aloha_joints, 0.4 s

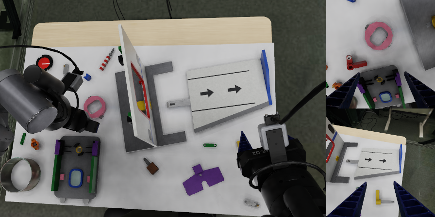R joints 48 -55 -4 -138 -32 24 -78, 245 -319 200, 72 19 -67, 26 -97 0, 56. L joints -20 20 -30 -105 22 102 64, 277 136 81, 4 -1 -100, -26 -97 0, 92. Camera 155 -203 856, 21 13 -97, 3 -99 -13
[-0.349, 0.356, -0.525, -1.828, 0.381, 1.772, 1.119, 0.89, 0.839, -0.956, -0.074, -2.407, -0.556, 0.421, -1.362, 0.54]

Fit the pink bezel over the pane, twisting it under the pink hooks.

[-0.504, 0.366, -0.539, -1.664, 0.483, 1.747, 1.157, 1.00, 0.839, -0.956, -0.074, -2.407, -0.556, 0.421, -1.362, 0.55]
